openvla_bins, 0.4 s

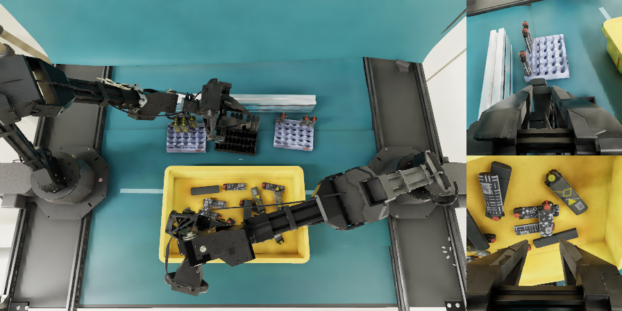R -73 161 703, -1 -1 100, -97 -26 -1, 33. L 36 -101 763, 93 16 34, -12 98 -12, 20. Camera 806, 1 -29 -96

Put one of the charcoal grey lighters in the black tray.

129 133 140 128 128 127 117 129 129 133 128 128 128 21
